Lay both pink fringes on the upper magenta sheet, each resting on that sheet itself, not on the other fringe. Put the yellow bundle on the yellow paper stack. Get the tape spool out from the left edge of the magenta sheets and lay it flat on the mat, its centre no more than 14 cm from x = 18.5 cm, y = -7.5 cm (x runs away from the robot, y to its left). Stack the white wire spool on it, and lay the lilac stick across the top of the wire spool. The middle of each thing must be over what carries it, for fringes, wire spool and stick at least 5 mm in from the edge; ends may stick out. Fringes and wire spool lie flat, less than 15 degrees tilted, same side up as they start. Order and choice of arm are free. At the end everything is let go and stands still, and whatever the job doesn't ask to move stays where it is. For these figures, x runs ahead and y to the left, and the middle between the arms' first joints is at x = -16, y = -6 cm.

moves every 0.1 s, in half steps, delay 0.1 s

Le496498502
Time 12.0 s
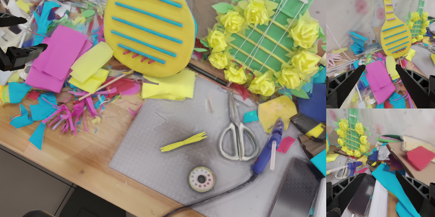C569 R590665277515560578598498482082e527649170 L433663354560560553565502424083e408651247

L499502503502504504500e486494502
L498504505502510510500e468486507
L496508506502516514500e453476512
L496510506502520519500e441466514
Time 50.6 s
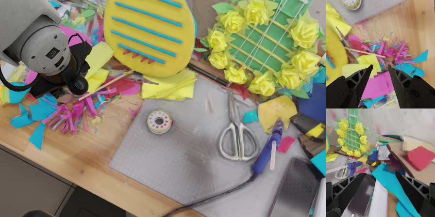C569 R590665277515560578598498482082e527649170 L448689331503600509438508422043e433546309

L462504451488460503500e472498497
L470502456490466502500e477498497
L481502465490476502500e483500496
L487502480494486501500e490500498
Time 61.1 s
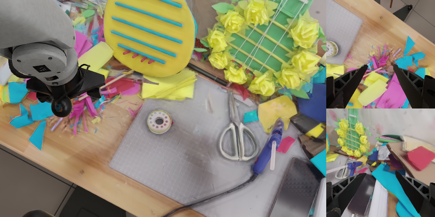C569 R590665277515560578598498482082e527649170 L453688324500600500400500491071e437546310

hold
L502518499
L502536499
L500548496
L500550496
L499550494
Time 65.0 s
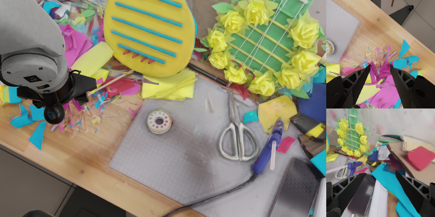C569 R590665277515560578598498482082e527649170 L449687326499600507403501476052e430546308

L485498622519424494500e424542511
L465496615513410494500e415548506
L449496594504404494500e411554501
L442498568495402489500e415556495
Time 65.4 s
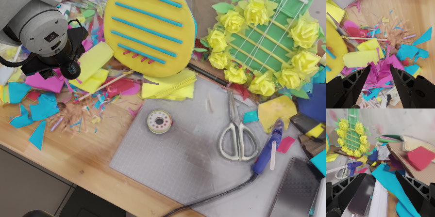C569 R590665277515560578598498482082e527649170 L442686349494599515434507425051e416554309

L443500540487406486500e423554487
L450500521485418485500e433548485
L467500510486438487500e451538486
L482500503490464491500e470524491
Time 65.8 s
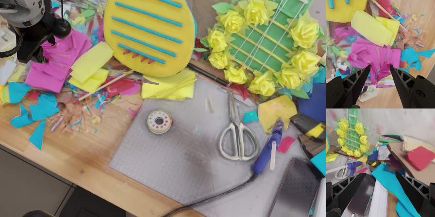C569 R590665277515560578598498482082e527649170 L432685354498600502487501401051e403562307

L494500502496486495500e487510495
hold
hold
hold
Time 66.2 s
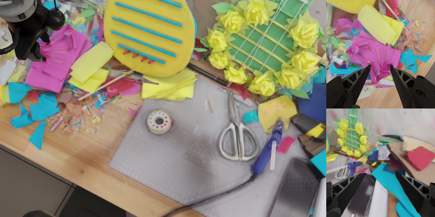C569 R590665277515560578598498482082e527649170 L431685355500600500493500400051e400565306

hold
L494510487
L487520475
L489534479
L496540491
L503532507
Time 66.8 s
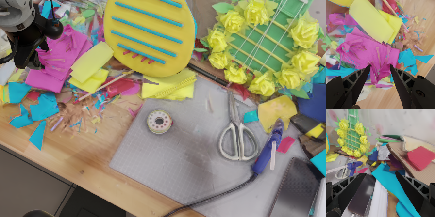C569 R590665277515560578598498482082e527649170 L430691352500600500494500400051e400567307

L509522520
L509514520
L505514507
L503508501
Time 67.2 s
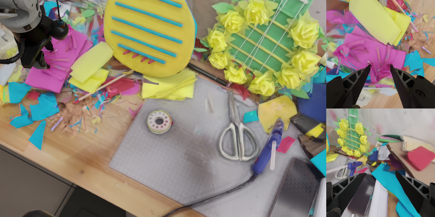C569 R590665277515560578598498482082e527649170 L431694354500600499494499400051e402569309

hold
L501500502502500499515
L501500502502500499515
L500500500500500500510
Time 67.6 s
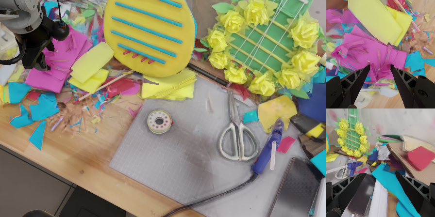C569 R590665277515560578598498482082e527649170 L431695354500600500494500400064e403570310

hold
hold
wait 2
L500484500
L500466500
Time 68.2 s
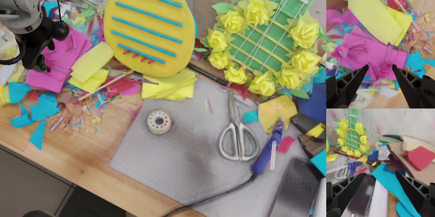C569 R590665277515560578598498482082e527649170 L431694354500600499494499400065e402569309

L502456504
L502456504
L501472502
L499490503
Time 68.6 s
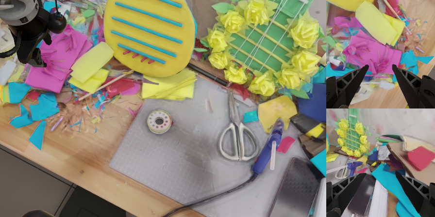C569 R590665277515560578598498482082e527649170 L432686355500600500494500400065e401566307

hold
hold
hold
L500500500502498499500e497500499
L508502499502494495500e494500496
